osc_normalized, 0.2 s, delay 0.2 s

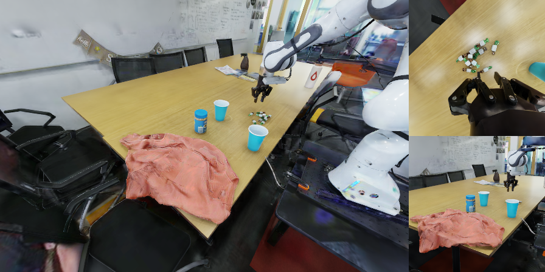R 532 -307 122, -1 -1 -100, 62 79 -1, 46. Camera 257 697 565, 45 -65 -61, -80 -60 4

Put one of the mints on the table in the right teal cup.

[0.016, -0.001, -0.045, 0.000, 0.001, -0.228, -0.04]
